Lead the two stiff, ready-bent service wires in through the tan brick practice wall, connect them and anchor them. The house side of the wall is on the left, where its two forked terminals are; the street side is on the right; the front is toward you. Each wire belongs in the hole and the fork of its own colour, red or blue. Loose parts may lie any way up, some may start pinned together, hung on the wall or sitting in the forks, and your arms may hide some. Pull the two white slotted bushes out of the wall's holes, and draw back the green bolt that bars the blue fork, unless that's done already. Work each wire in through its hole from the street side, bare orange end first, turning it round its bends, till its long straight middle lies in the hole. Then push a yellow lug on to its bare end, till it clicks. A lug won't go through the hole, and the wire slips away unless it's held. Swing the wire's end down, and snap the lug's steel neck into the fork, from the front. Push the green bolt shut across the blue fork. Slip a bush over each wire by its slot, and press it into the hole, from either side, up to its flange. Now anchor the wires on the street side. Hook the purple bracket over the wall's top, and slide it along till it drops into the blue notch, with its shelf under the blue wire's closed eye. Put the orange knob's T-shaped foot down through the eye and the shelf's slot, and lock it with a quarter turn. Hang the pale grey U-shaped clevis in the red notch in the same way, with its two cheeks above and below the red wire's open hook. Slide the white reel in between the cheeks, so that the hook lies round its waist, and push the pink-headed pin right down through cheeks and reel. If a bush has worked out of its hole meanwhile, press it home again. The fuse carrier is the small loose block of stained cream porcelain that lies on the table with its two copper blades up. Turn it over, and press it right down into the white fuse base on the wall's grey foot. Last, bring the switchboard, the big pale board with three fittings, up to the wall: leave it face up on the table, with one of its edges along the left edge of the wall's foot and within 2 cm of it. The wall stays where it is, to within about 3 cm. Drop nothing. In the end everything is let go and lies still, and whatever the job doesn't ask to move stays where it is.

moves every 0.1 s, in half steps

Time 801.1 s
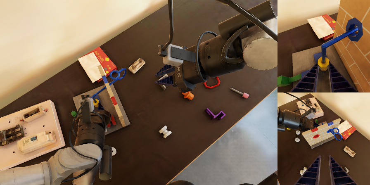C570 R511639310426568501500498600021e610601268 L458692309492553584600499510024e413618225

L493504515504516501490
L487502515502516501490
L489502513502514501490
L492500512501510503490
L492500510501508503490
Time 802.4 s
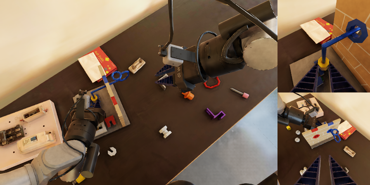C570 R511639310426568501500498600021e610601268 L456692313505551586600501493024e409618220

hold
hold
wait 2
R500500500500500500508 L501502498500500500514
R500500500500500500508 L501502498500500500514
L500500500500500500511
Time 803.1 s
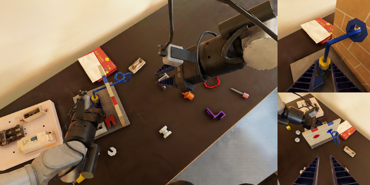C570 R511639310426568501500498600029e610601268 L456692313505550586600501493036e408618219

hold
hold
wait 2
R519514506490518499500 L499488477
R536528512482538496500 L498474455
R555544518475556494500 L491470449498496499500
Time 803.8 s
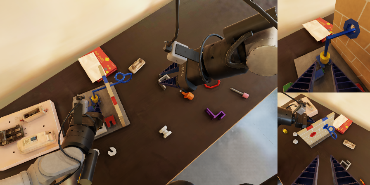C570 R516643312429569510521508598029e614602265 L455689307504551586600501495036e407615216

R565552519468568494500 L486472453496492501500
R571556521466572495500 L467474460487478500500
R570558518464572495500 L448474466481464500500
R572558519465574493500 L448476466479458500500
R574558520465574493500 L454484462478454495500
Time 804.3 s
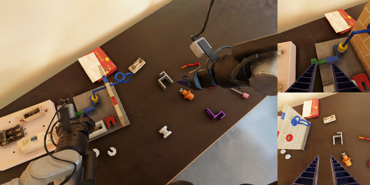C570 R535657318447579530578532554029e620604258 L443685295481565574597501525036e408606213

R574558520464572495500 L471494467483462494500
R575560520465572493500 L483500474487468494500
R577558521465574493500 L494504486493484496500
R574558520465574493500
R575558522465576493500
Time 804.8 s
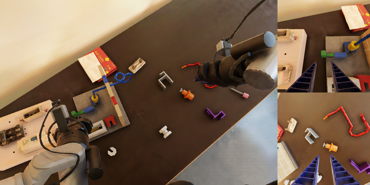C570 R554672323473592529592533479029e619605260 L440685291471571564591500541036e411603215

R575556522465576493500
R577556523465574493500
R575556522465574493500
R574556520464574495500
R574554520466572495500
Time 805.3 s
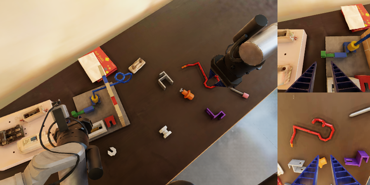C570 R573686328492599508556511418029e613606269 L440685291471571564591500541036e411603215

R560542515475558494500e468502534
R542532512481542494500e472500527
R522512509492520498500
R510504503
hold
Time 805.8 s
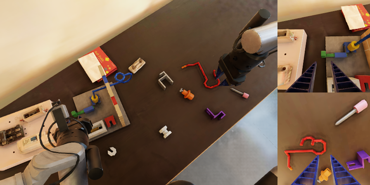C570 R580691330495600499534501406029e608607274 L440685291471571564591500541036e411604216

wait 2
R500520500 L494512511
R498536499501500498500 L489524522
R499542496 L488530523
R499540496 L491528522
R501538496 L491526520
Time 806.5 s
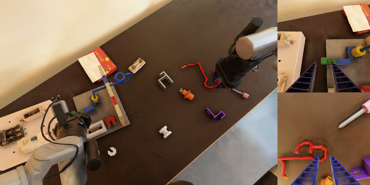C570 R580700331495600500534501406029e608609275 L437690296471571564591500541036e411607218

R499534497 L492526518
R499520497 L497516510
R501506498 L502506501
hold
hold
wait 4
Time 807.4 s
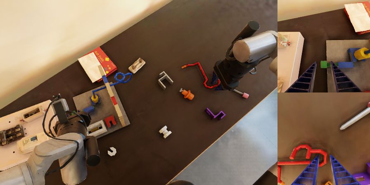C570 R580703330496600499534501406029e607610275 L436692298471571564591500541036e411609219

R500500500501500498471 L502500501500500500464
R500500500501500498471 L500500500500500500464
R498500499500500500485 L500500500500500500479
R497500501500500500494 L500500500500500500487
R499500502502500501494 L500500500500500500487
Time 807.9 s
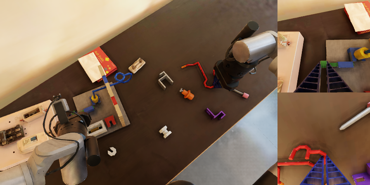C570 R580703330496600499534501406007e607610275 L436693298471571564591500541014e411609219

R500500500502500501494 L500500500500500500487
hold
hold
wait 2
L509500505
L518500510
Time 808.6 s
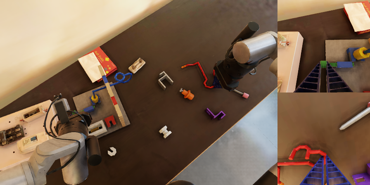C570 R580703330496600500534501406007e608610275 L437693298471571564591501541014e412609220

L523500512
L522500511
L522500511
L523500512
L515500507
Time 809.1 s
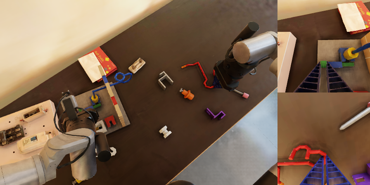C570 R580703330496600500534501406007e608610275 L443693301470571564591501541014e416609225

L503500503
hold
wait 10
L503500503500500500524
L503500503500500500524
L502498501501500498517
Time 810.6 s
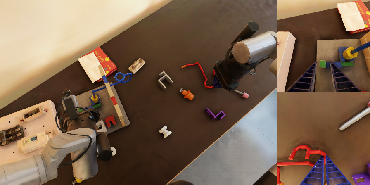C570 R580703330496600500534501406007e608610275 L443693301470571564591501541035e416609225

hold
hold
hold
hold
R500470500 L507480483
R500440500 L516460465
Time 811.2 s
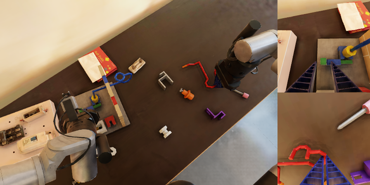C570 R580699330497600500534501406007e608609274 L444690298471572563591500542036e415607223

R481440494 L521442463502500492500
R470454484498498499494 L519434462502500486500
R440462459497494495494 L514414464502498467500
R415460443498492493494 L513398466503498451500
R397456429496488494494 L507382471508496444500
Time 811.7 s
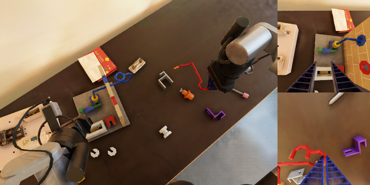C570 R566687321500600498535498406007e607604273 L449670287492577563586473544036e407599203

R396456426496490492494 L510380468508496442500
R394456424496488492494 L507384471507494446500
R394456424496488492494 L505394472506496449500
R394456424497488491494 L500420481506496462500
R396454424497488491494e420456518 L497444489504496474500
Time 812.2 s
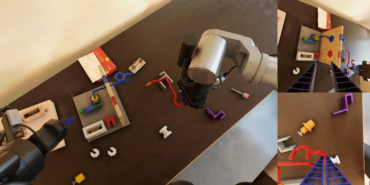C570 R539676301508599494542491409007e594598278 L451644280523571567564437544036e401600178

R399456427496490492494e414454512 L500474494500498487500
R406458432499492491494 L495490503
R429468447498494493494
R445474463499494497494
R472488483
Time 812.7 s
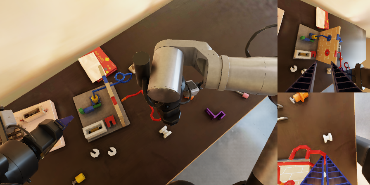C570 R520668287514599492546487412007e576590280 L451642279525570567561435545036e401600176

R491496495
hold
hold
R487508489
R473516481499498497494
R464520474
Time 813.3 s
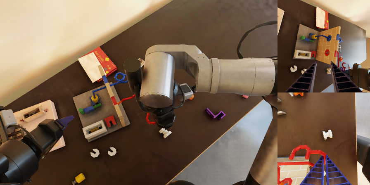C570 R516670284515599493546486412007e571589280 L451642279525570567562435545036e401600176

R459518472
R456508473
R456498475
R455490477499498502494
R454486479
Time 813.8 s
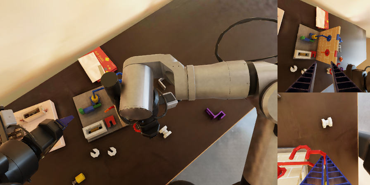C570 R505671278515599492547486413007e562589281 L451642279525570567562435545036e401600176

R476492496499484504494
R500500513499470504494
R513506519499468504494
R515506519499468504494
R516506522497468503494
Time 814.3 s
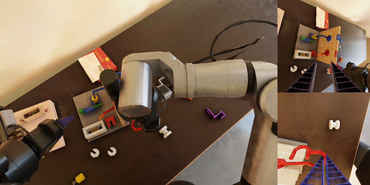C570 R505671282513599495569487429007e562591282 L451642279525570567562435545036e401600176

R515504526497468503494
R514504530499470504494
R514504530499470504494
R511504531497468503494
R508504532497468503494
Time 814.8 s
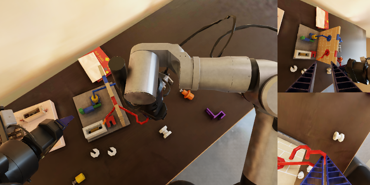C570 R509672290511599497588489454007e565594284 L451642279525570567562435545036e401600176

R506504533499470504494
R504504533499470504494
R502504532499470504494
R500504532497470503494
R498504533497468503494
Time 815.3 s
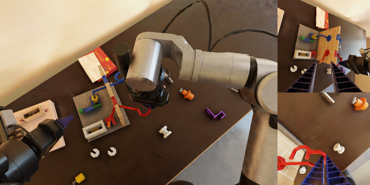C570 R509673299508600499598491482007e565597286 L451642279525570567562435545036e401600176

R495506534499468504494
R492506531499470504494e485504501
R490506530497470503494e483504501
R483506532499470504494
R478508529497470503494
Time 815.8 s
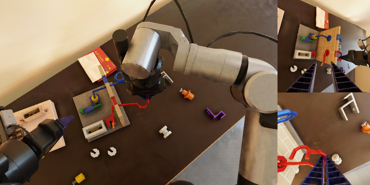C570 R506675307505600499599495512007e561600287 L451642279525570567562435545036e401600176

R471506524500470506494
R467506523505472510494
R466506514510474514494
R468506507510480514494
R480504502508486509494
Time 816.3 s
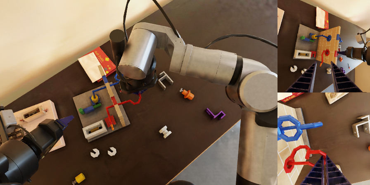C570 R499676312495600506594502533007e560601287 L451642279525570567562435545036e401600176

R485504501506486508494
R483504501507484511494
R485504501508488509494
R489502501504490506494
R494500500501494504494
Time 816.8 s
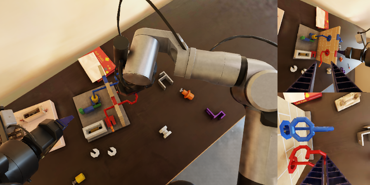C570 R495676313487599511590507543007e563601287 L451642279525570567562435545036e401600176

R493502502504492506494
R491502503508486509494
R492502504507486511494
R494502504506488508494
R496502499503494503494
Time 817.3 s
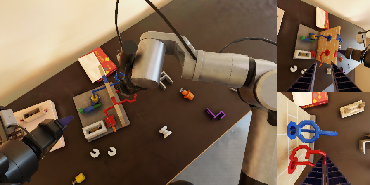C570 R494677314479597515585510551007e567601287 L451642279525570567562435545036e401600176

R497502497
hold
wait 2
L498502499e501500498
L494502498501500503500e499500496
L485502493499498504500e501500492
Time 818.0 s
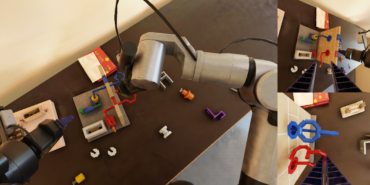C570 R493677314479597515585510552007e567602287 L450642279524570567562436545036e402600176

L478500491498498506500e502498488
L471500491498498506500e503498484
L466500489498496506500e502500480
L461500485500496506500e502502475
L460500481499496508500e502504473
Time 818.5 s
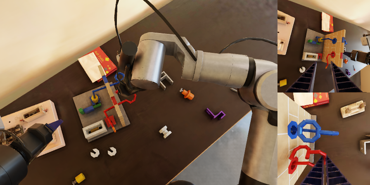C570 R493677314479597515585510552007e567602287 L442642276519572566566440546036e402600171

L459502478498496508500e502504475
L459502476496496505500e500508473
L456502473497496503500e500512473
L461504472497498503500e499516472
L465508472496500501500e498520474
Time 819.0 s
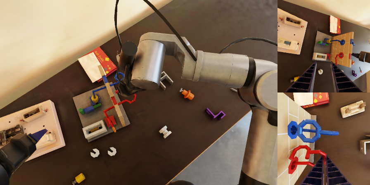C570 R493677314479597515585510552007e567602287 L432643269514575564568445549036e402603165

L471510472496502499500e495526477
L476514471496504499500e492534480
L486518470495508496500e489542488
L498520474496512494500e487546494
L509522478496516492500e487544500
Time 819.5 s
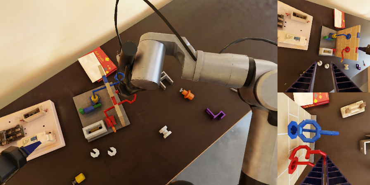C570 R493677314479597515585510552007e567602287 L429647262521578560571446546036e400612162

L519526479494520492500e487544508
L529528482494522492500e486544517
L538528485494526492500e486542525
L547528484494532494500e487538534
L554528484493536496500e488534542
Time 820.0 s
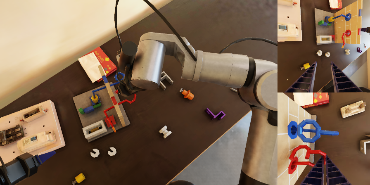C570 R493677314479597515585510552007e567602287 L438654256539579547578444530036e396622168

L559528486492538498500e490530549
L562528482492542499500e492524556
L563526481491544501500e495518559
L560524477492544504500e499512563
L557522474492546506500e502504564
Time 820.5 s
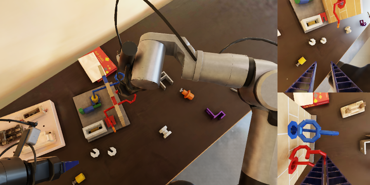C570 R493677314479597515585510552007e567602287 L454661251551583523585447501036e395626182

L552522470491546508500e506496565
L543522470490544511500e509490564
L535520469489544513500e513482565
L529518469491542516500e516478560
L520516471491538516500e518474556
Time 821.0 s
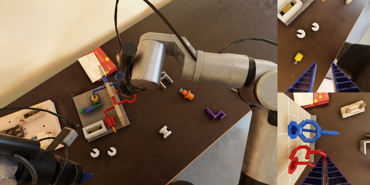C570 R493677314479597515585510552007e567602287 L463666243545589496585456471036e398622198

L512514470490538518500e519472550
L504512474490534518500e521470547
L499510477490530518500e521470540
L494508479492526518500e521470534
L493504483493524517500e520472530
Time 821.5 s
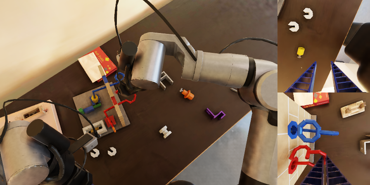C570 R493677314479597515585510552007e567602287 L463669237526594478580466450036e403615209

L490502484493520515500e517476525
L491502489494516513500e515480518
L492502491494512511500e512482514
L494502492498508508500e510488509
L497502495499504504500e505494504
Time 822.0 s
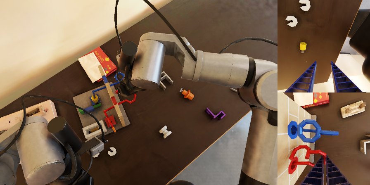C570 R493677314479597515585510552007e567602287 L461669234515595473577472442036e406610213

Le503498503
hold
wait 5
L501506503497504501500e506500508
L504522508496508507500e517498526
L504542514494514517500e531496546
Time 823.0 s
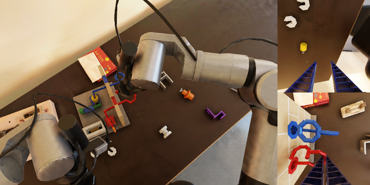C570 R493677314479597515585510552007e567602287 L461672235509595470575474439036e410610217

L503558516494520525500e550492560
L494566519494522532500e563488567
L481566521495524536500e570484563
L468560521496524539500e574482556
L462548521498522537500e569484546
